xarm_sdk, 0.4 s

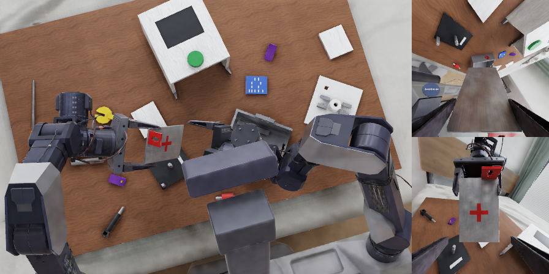R 294 28 204, 50 72 -48, 86 -39 32, 95. L 311 108 252, -22 -85 -47, 86 -40 32, 78. Camera 136 39 1342, 15 -4 -99, -28 -96 0
right.set_servo_cartesian([294.5, 28.5, 204.2, 146.5, -55.2, 94.1])
right.set_gripper_position(850)
left.set_servo_cartesian([311.4, 108.4, 251.9, 145.6, 55.0, 35.8])
left.set_gripper_position(700)

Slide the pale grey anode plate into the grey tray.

right.set_servo_cartesian([299.4, 43.9, 193.1, 144.5, -55.1, 95.0])
left.set_servo_cartesian([311.7, 108.5, 252.1, 145.4, 55.1, 35.8])
left.set_gripper_position(335)
